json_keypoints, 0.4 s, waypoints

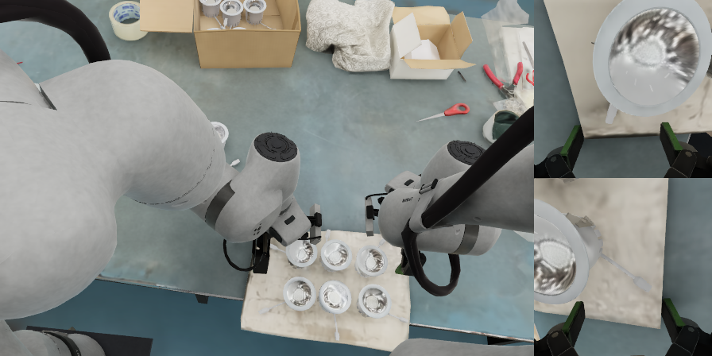R 303 -332 8, -20 0 -98, 98 0 -20, 85. L 275 -24 10, -18 1 -98, -98 -6 18, 86. Camera 4 -1 888, 46 -3 -89, 9 -99 7
{"right": {"points": [326.0, -331.6, 125.7, 250.9, -331.5, 18.3, 354.4, -331.7, -2.3]}, "left": {"points": [296.8, -24.5, 127.6, 223.3, -26.8, 19.1, 327.0, -20.9, 0.1]}}

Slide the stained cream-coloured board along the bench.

{"right": {"points": [313.7, -332.7, 124.6, 239.2, -336.0, 16.7, 342.8, -332.6, -3.3]}, "left": {"points": [281.1, -23.8, 124.3, 206.2, -28.4, 16.8, 309.6, -21.6, -3.7]}}
